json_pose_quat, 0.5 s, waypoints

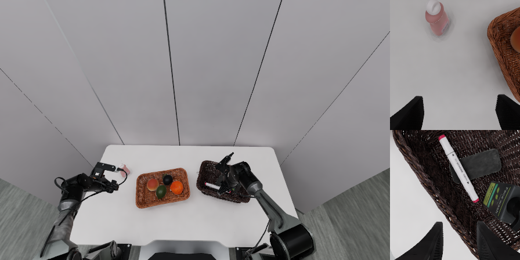R 278 -208 206, 16 5 -99, 69 -72 8, 32. L 265 366 224, 39 -1 -92, -17 -98 -6, 71. Camera -64 -50 1000, 66 0 -75, 1 -100 1
{"right": {"position": [0.278, -0.208, 0.206], "rotation": [0.008, 0.924, 0.372, 0.086], "gripper": 0.032}, "left": {"position": [0.265, 0.366, 0.224], "rotation": [0.013, -0.976, 0.090, -0.198], "gripper": 0.071}}

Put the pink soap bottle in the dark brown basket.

{"right": {"position": [0.214, -0.243, 0.249], "rotation": [-0.035, 0.946, 0.191, 0.260], "gripper": 0.033}, "left": {"position": [0.347, 0.400, 0.178], "rotation": [-0.066, -0.938, 0.290, -0.180], "gripper": 0.072}}
